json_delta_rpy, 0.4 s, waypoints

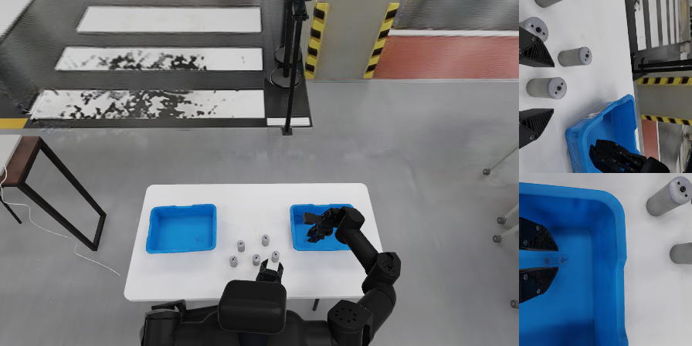R 498 -274 47, 0 34 -94, 100 0 0, 19. L 354 -87 106, 85 -24 -46, -26 -96 0, 50. Camera -91 -1 1458, 56 -2 -83, -1 -100 1

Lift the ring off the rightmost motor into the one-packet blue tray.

{"right": {"position": {"x": 1.4, "y": -12.5, "z": 71.6}, "rotation": {"roll": 0.3, "pitch": -0.6, "yaw": 0.1}}, "left": {"position": {"x": 0.1, "y": 0.1, "z": 0.0}, "rotation": {"roll": 0.1, "pitch": 0.1, "yaw": -0.1}}}
